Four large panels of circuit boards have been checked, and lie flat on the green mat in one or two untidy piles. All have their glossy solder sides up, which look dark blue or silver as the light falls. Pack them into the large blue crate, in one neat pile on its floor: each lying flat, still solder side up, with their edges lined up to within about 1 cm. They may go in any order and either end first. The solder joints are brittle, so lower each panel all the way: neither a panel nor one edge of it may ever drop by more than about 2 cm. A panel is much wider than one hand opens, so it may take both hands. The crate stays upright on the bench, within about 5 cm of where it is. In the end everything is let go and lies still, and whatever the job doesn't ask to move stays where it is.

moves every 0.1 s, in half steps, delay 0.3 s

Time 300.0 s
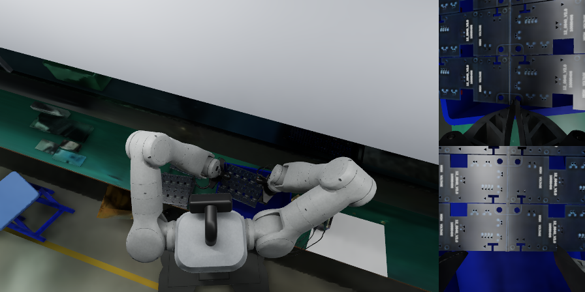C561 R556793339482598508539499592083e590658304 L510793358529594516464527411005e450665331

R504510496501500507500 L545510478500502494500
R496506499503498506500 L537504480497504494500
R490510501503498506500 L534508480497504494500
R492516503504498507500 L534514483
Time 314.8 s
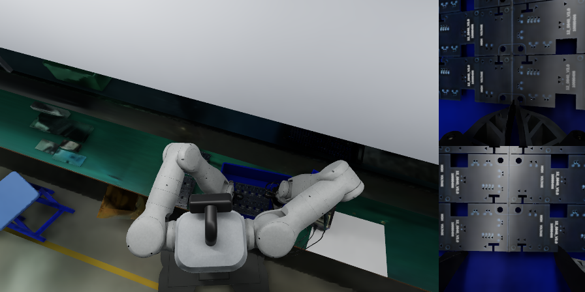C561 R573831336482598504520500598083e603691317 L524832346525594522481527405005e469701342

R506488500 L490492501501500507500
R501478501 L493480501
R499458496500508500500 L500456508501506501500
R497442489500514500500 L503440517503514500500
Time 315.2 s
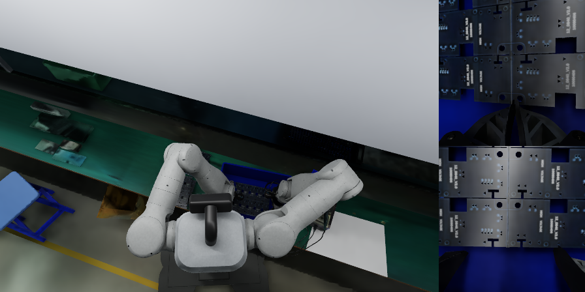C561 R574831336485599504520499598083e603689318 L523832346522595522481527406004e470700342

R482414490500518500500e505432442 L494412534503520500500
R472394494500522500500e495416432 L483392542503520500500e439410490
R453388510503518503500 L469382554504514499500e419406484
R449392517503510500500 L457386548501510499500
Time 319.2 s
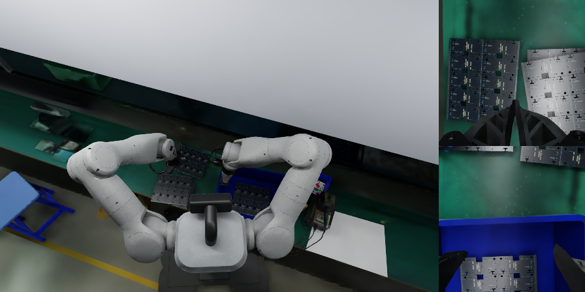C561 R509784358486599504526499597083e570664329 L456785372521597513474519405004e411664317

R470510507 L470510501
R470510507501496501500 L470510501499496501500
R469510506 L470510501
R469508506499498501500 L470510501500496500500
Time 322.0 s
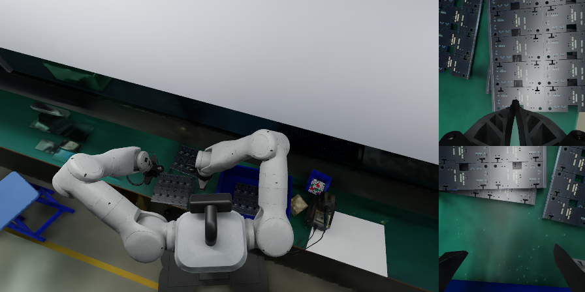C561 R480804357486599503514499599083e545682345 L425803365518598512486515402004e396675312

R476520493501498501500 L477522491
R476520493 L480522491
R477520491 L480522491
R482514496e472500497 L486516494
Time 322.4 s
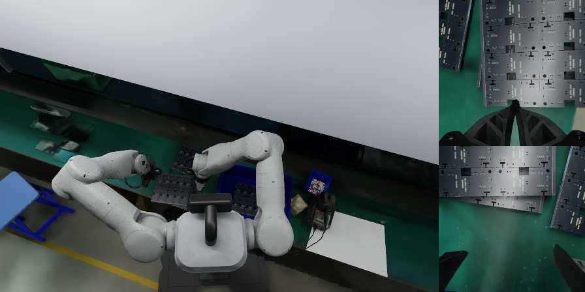C561 R477808356486599502513499599083e541685346 L421808363518598513487515402004e394678312

R484512496e469496494 L486516494499498501500
R489514500 L486516494
R486516497 L484516496
R486516494499498501500 L484516496
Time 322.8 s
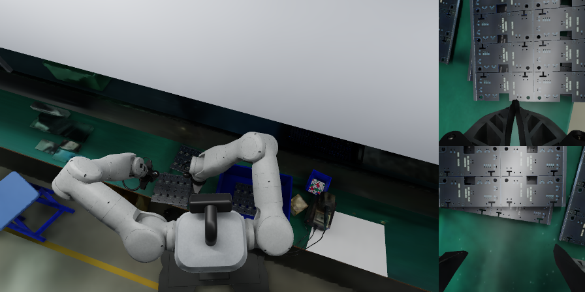C561 R473812354485599502513499599083e537688346 L418811361518598512488515402004e393680312

R487514496 L487514496
R489512497e475498494 L489512494
R489510497e470496493 L489512497
R492508500 L490510499500498500500
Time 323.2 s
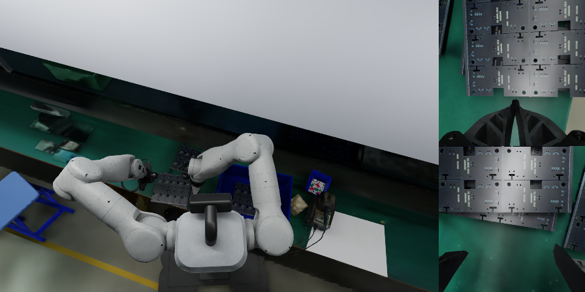C561 R471815353485599502512500599083e532689346 L416815360518598512488514402004e393682312

R492506500 L492510497
R492508497 L493508499
R490508499 L492508497
R492506500 L493506499
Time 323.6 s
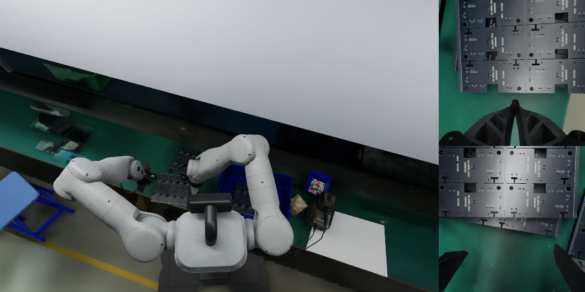C561 R470816353485599502511500599083e529689345 L414816359518598512488514402004e392683313

R493506499 L493506499
R493506499 L494506500
R493506499e484500496 L493506499
R493504499e486498494 L494504500e493508496
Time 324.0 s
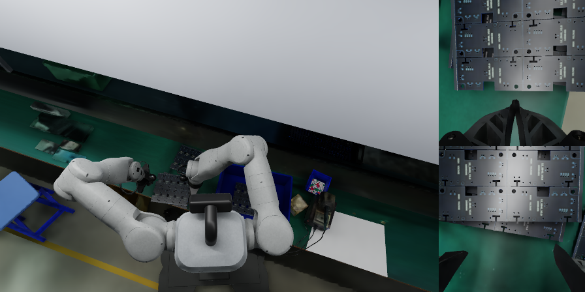C561 R469818352485599502511500599083e528690345 L413818359518598512488514402004e392684313

R494502500 L494504500
R493502501 L496504501499498501500
R493504501 L493504501
R493504499 L494504503
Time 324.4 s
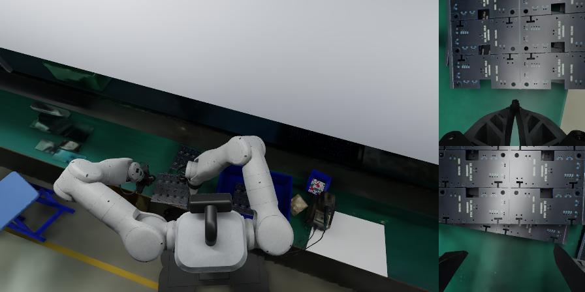C561 R468819352485599502511500599083e526691345 L412819358518598512488514402004e391685312

R494504497 L496504501
R494504497 L497504500
R493504499 L496502501
R493504499 L496502501
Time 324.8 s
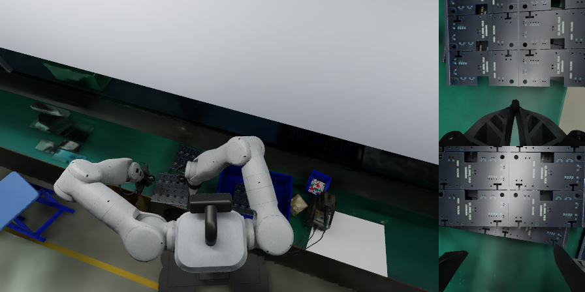C561 R467820352485599502511500599083e526691345 L412820358517598511489513401004e391686312

R494504500 L496502501
R496502501 L496502501
R496500501
hold
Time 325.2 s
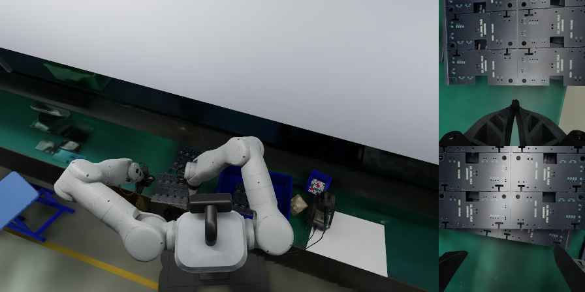C561 R467820351485599502511500599083e525692345 L411820358517598511489513402004e391686313

hold
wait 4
R497512500 L503512500
R496522501 L503524500
R497526500 L504530499
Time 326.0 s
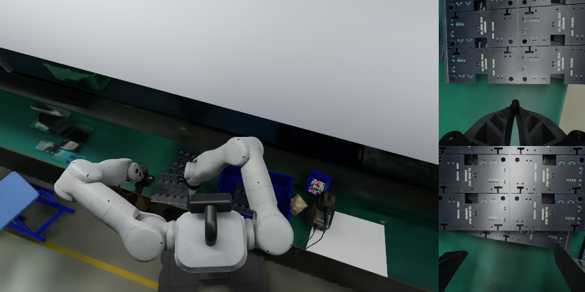C561 R466820352485599502512500599083e525693345 L411820358517598511489513402004e391687313

R496526501501498499500 L504530499
R499522501 L504524499
R499522501 L504522499
R497522503 L506522500
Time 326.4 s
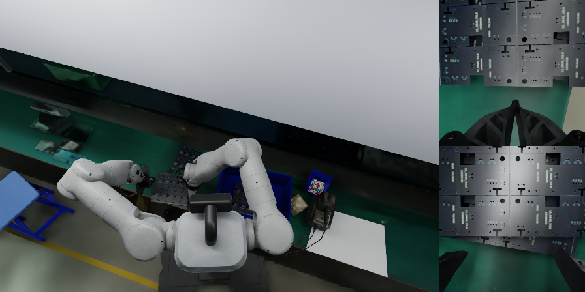C561 R465824352485599502512500599083e524696345 L411825358517598512489514402004e391690315

R499516501 L506516500
R494506503500498503500 L511506500499502496500
R487500504501498507500 L517500500499502493500
R492500503 L511500500
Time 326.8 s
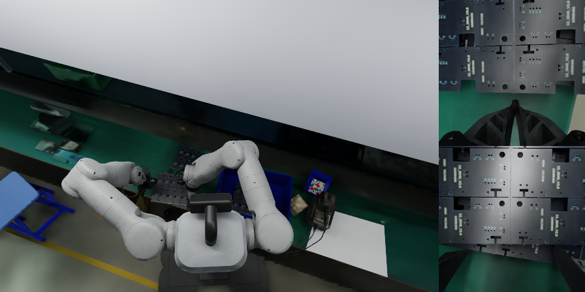C561 R465829352485599502511500599083e522699345 L412829358517598512489513402004e392693317

R493498501 L510500499500500497500
R490494501500500503500 L514498500500500494500
R486492503500500506500 L518498499500500494500
R484492501 L518498499
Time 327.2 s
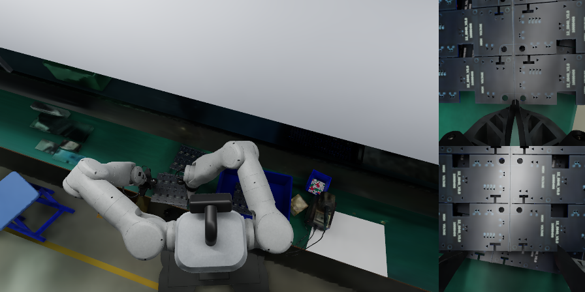C561 R463829352482598502511500599083e522700345 L413830358520597511489513402004e392694317

R482490501501500507500e493490496 L520496497500502494500
R479486501501500507500e493488496 L523496497499502493500
R477484503503498506500 L525494497499502493500
R476484504501500507500 L527494496499502493500
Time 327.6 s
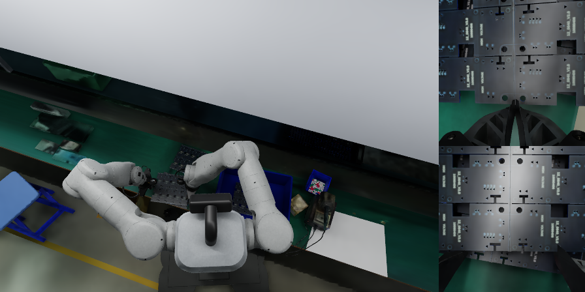C561 R463829352482598502511500599083e522700345 L413830358521597511489514402004e392694317

R475484503501500507500 L530492496499502493500
R472484503501500510500 L530492496500502492500
R472474503501500510500 L530482496500502492500
R472464503501500507500 L528470494499502493500
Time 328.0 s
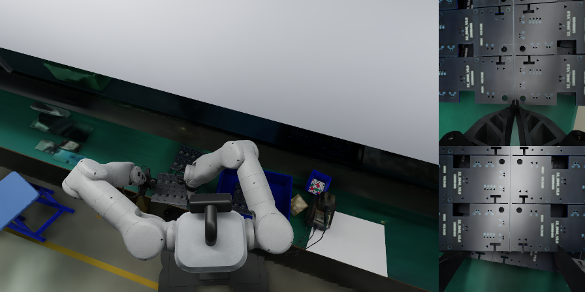C561 R463828352481598502511500599083e522698345 L413830358521597511489514402004e392694317

R473468504501500507500 L528476497499504493500
R473480504503498508500 L528488497499504493500
R473486501501498507500 L528494494499504493500
R472486503501500507500 L528494494499502493500
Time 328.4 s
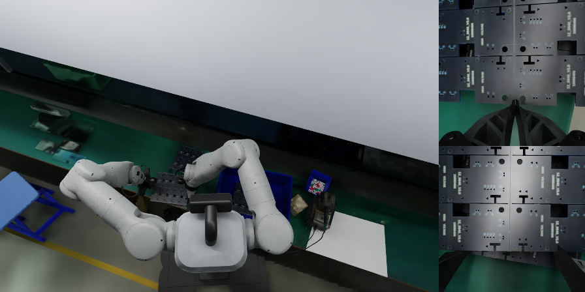C561 R463825352481598502511500599083e522697345 L413827358522597511490514401004e391692315

R472486503501500507500 L530494496499502493500
R472488503501500507500 L528496497499502493500
R473488504503498508500 L528496497500502494500
R472486506503498508500 L528494497500504494500
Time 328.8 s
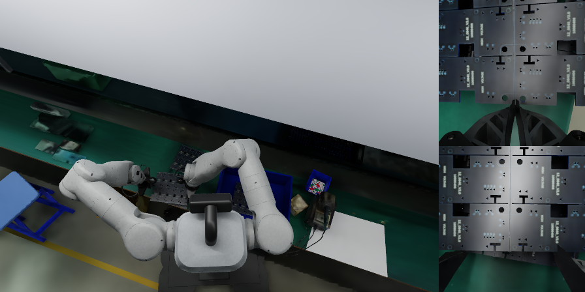C561 R463825352481598502511500599083e522696345 L414826358522597511490514401004e391692315

R472486503501500507500 L530494496499504493500
R472488503500500508500 L530494496499504493500
R472488503500500508500 L530494496499502493500
R473488504503500508500 L528494497499502493500
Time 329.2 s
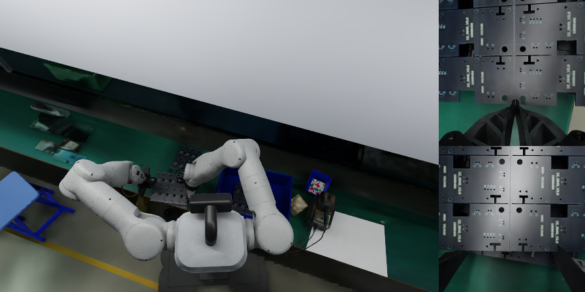C561 R463825352481598503511500599083e522696345 L414826358522597511490514401004e391692315

R472488506503498508500 L528494497499504493500
R472486503501498507500 L528494497500504494500
R473486504501500507500 L528494497500504494500
R473488504501500507500 L528494497499502493500
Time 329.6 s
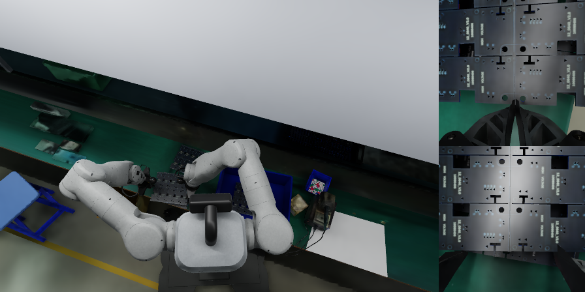C561 R463825352481598502511500599083e522696345 L414826358522597511490513401004e391692315

R472488503501500507500 L528496497499502493500
R472488503503500508500 L528494497499504493500
R476460504503500508500 L531468497500504494500
R479434504500500508500 L533442499500504494500
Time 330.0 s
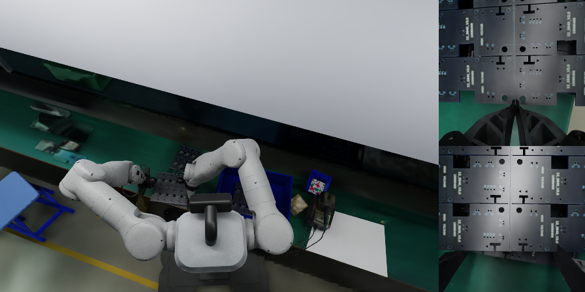C561 R463825352481598502511500599083e523695344 L414826358522597511490513401004e391691315

R500412517501500507500 L552418513501504493500
R518404524503500508500 L569410522501504493500
R534406528503502508500 L583410530501506493500e506460483
R538410530504504507500e576438489 L588414532500508494500e509466489
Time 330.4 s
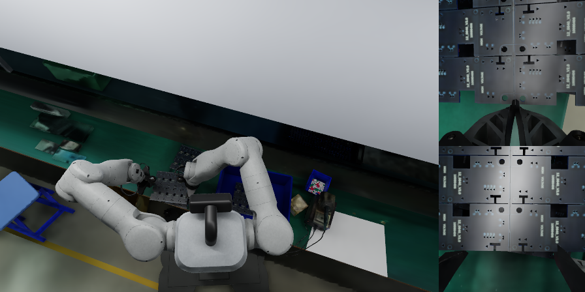C561 R464818352481598502511500599083e526690344 L415820358522597510489513401004e391687313

R547416530503506506500e581444485 L593416534501510493500
R545418526501506507500 L592420530500510494500
R549420524503506506500 L596422526500512494500
R554422520503506506500 L599424523500514494500
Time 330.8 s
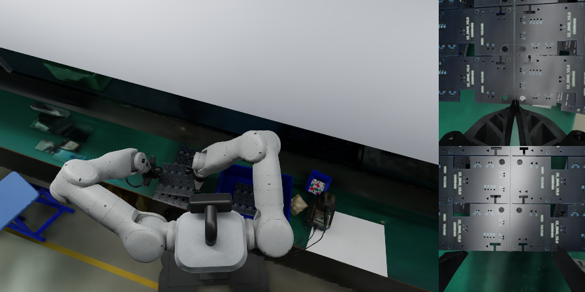C561 R476802357480598503514500599083e538677342 L426804364523597510488513402004e392679310

R558426513503506506500 L602428517501514496500
R561428507504508504500 L605430512501514496500e527478513
R564432496504510504500e591466447 L609434502500514494500e527480513
R568436492503510506500e596474441 L612438496500514494500
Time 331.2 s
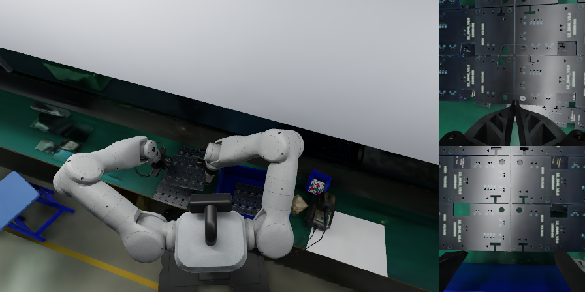C561 R490788360480598503520501598083e553666335 L441790370524597509483513402004e398673312

R544462490501506507500 L586462490500514497500
R520482494503502506500 L561484488500510497500
R509492494503500506500 L550498485499508496500
R510494496503502506500 L551498486499508496500
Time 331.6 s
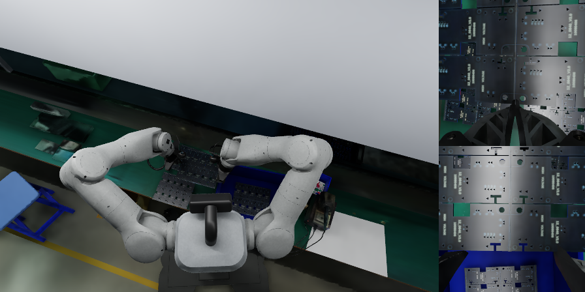C561 R506778358481598505527500596083e569660326 L458779372525597508477514404004e403669315

R510494496503502506500 L551498486499508496500
R510492496504500507500 L551498486499508496500e510508516
R510492496504500507500 L550498485497506497500e510508516
R509494494503502506500 L548498486497506494500
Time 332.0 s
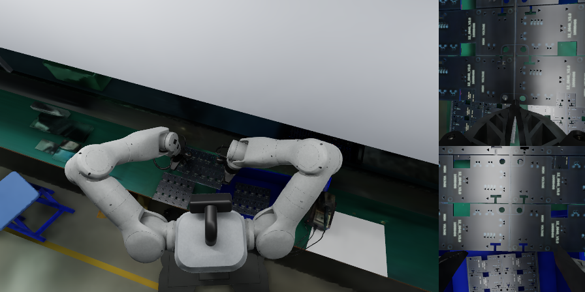C561 R512778356481598505529500596083e575659322 L464778372525597507473514405004e407668317

R507496496503502506500 L547500485499508496500
R508498497503500506500 L548500486499506496500
R510498496503500506500 L550502482499506496500
R510498493503500506500e530512485 L548504480499508496500
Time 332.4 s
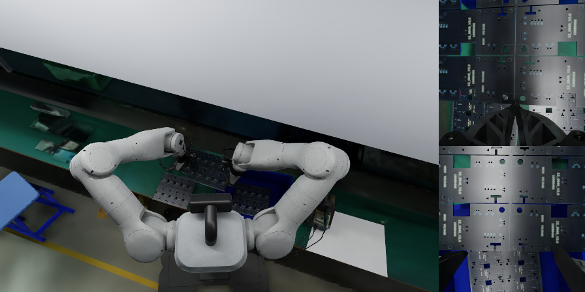C561 R517778354481598506531500595083e579659319 L470779371525597507471514405004e409669320

R509498492503500506500e533512485 L548502480497508497500
R509500492503502506500 L550502482497506497500
R509500494503502506500 L551502483499506496500
R510498496503500506500 L550502482499506496500
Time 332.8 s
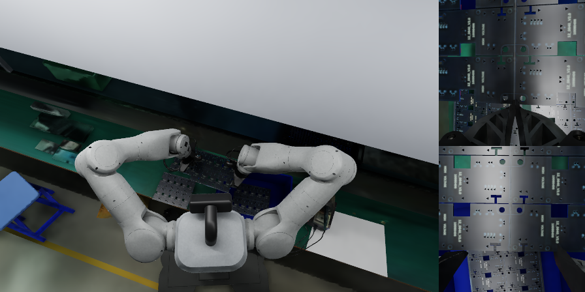C561 R522779353481598507533500594083e584661316 L476780370525597506469514406004e412669323

R499494499503500506500 L538498485499506496500
R499496499503500506500 L538500482499506496500
R504498496503500506500 L544500482497506494500
R509500494503500506500 L548502478497506494500e511512514
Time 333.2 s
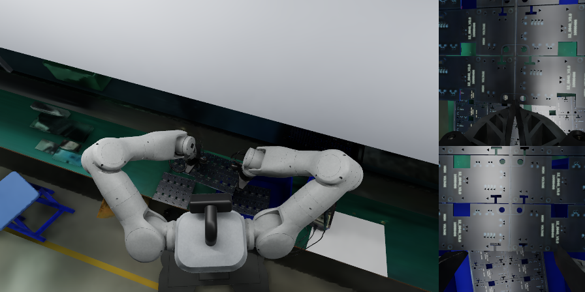C561 R528781350481598507535500594083e589662313 L481782368524597506468514406004e415670326

R507498496504498507500 L547502479499506496500
R509500494503498506500 L548504478499506496500
R509500492503500506500 L550504476497506497500
R507500493503500506500e527514476 L548502478497506497500
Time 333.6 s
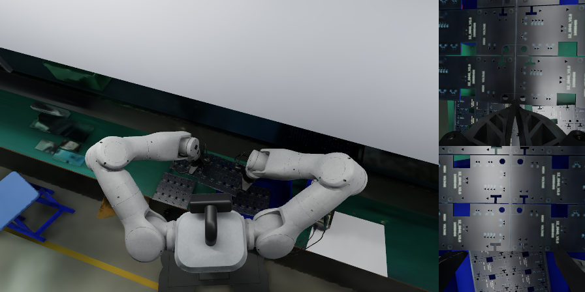C561 R533782349482598508536500593083e592663310 L486783367525597506467514407004e418671328

R509500494503500506500e527514476 L550502479499506496500
R499496499503500506500 L538498482497506494500
R497498497503498506500 L538500479497504494500
R503500497503498506500 L544502479497504494500
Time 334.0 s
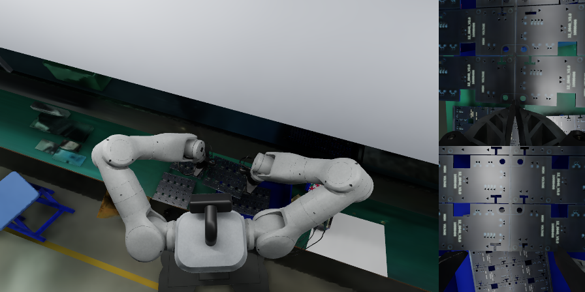C561 R537784347482598508537499593083e595664307 L491784366524597505466514407004e420672330

R507502493501498507500 L548506475499506496500
R507502493503498508500 L548504478499506496500
R507504493503500506500 L548504475499506496500
R506504494503500506500 L547504476499504496500e515518516
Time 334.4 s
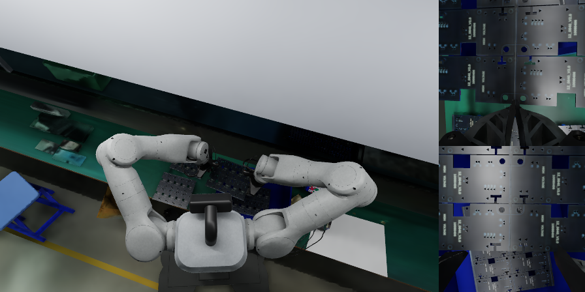C561 R542786345482598508537499593083e598665304 L496786364525597505466514407004e423674332

R506502494503498506500 L547504476496504496500e515518516
R507502493503498506500 L548506475496506496500
R496498499504498507500e513508485 L538502479499506496500
R494502497501498507500e513512487 L535502479497504494500
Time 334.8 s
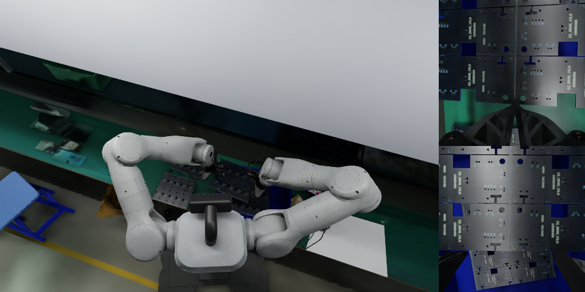C561 R547787344482598508538500593083e599666301 L500788363525597506466514407004e426675334

R497506494501498507500 L541506476497504494500
R503510494503500506500 L547510476499506496500
R503510494503500506500 L547510476499506496500
R501510493503498506500 L545508475497504494500
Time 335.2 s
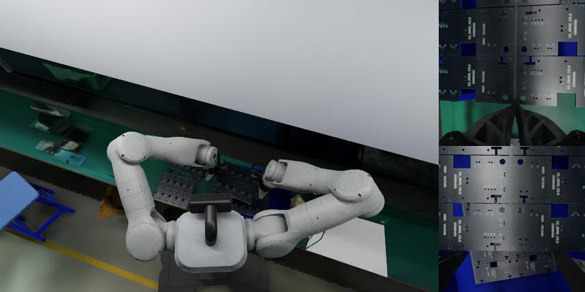C561 R550789342482598508538500593083e601667298 L504790361525597505465514407004e429678336

R500508494504498507500 L545508475496504496500
R501508496504498507500 L545508478499504496500
R501510496501498507500 L547508476499506496500
R493504499501498507500 L537502478497506494500
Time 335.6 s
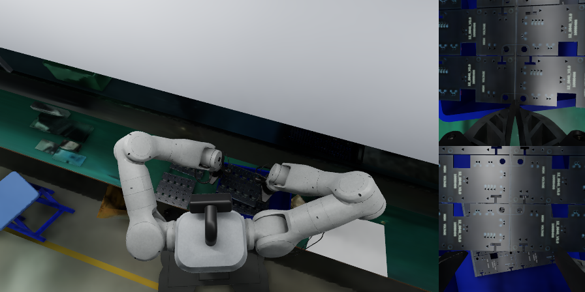C561 R555793340482598508538499592083e602667297 L509793359525597505465514407004e433680338

R490506499503498506500 L535506479497504494500
R492512500504498507500 L535512479497502494500
R492518497501496507500 L538516476497502494500
R494520497501496507500 L540516475497502494500
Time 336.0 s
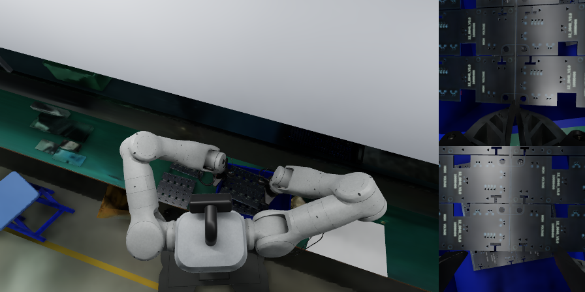C561 R558795338482598508538499592083e602668297 L513796358525597505464514408004e436683340

R494518497501496507500 L540516475497504494500e534506506
R493518496501498507500 L540516475497504494500e538502504
R490518499504498507500e516522499 L537516478
R490518499504496507500e514524497 L538514476
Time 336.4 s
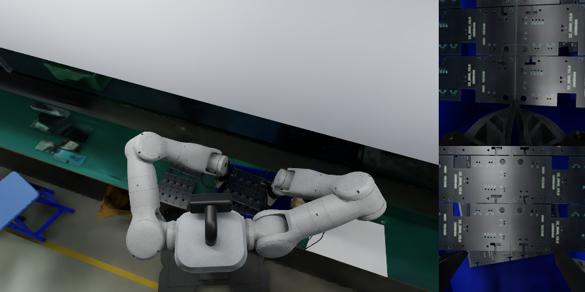C561 R562800337482598508537499593083e604670298 L516801356525597505466514407004e439686342

R487520499501496507500 L535518476497500494500
R484522501501494507500 L533520476
R483520506503492508500 L530522476499500496500e535506502
R480520506503492508500 L528522478499498496500e540502500
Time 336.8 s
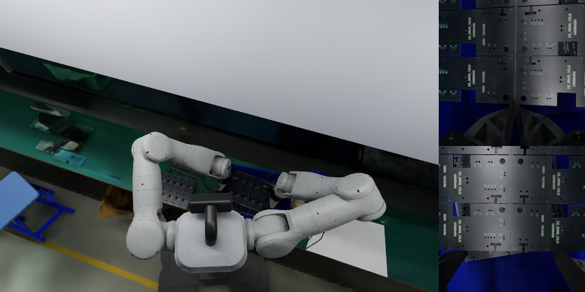C561 R565805336483598508537499593083e605673298 L519805355525597505466514407004e444688343

R482520504503494508500 L531520478499500496500
R483520506503494508500 L533518479497500494500
R482520504503492508500 L533520479497498494500
R480518506503492508500 L531520478497498494500e538504499
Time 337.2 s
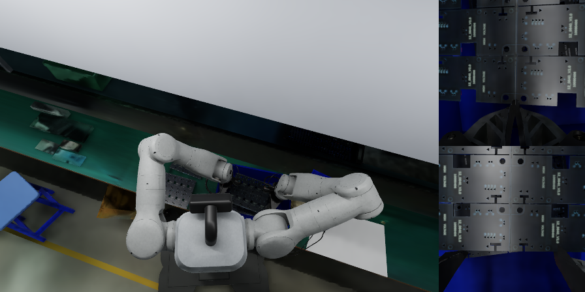C561 R567811336483598507534499594083e607678301 L521811353524597507469514406004e450690343

R476508504503496508500 L528510480497500494500e540490495
R473506507503496508500 L527506485
R476510510503492508500 L528508486500500494500
R477512508503492508500 L530512482499498493500
